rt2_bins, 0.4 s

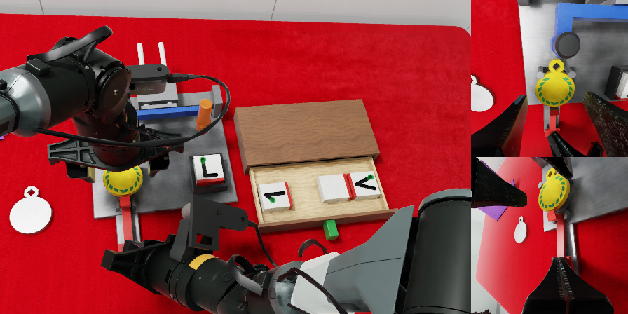R 219 33 35, 54 56 -63, 3 -76 -65, 0. L 324 46 64, 7 1 -100, 6 -100 0, 74. Camera 4 4 690, 46 -17 -87, -11 -99 13

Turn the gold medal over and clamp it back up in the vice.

0 128 129 129 129 128 129 255 127 130 120 129 129 128 66
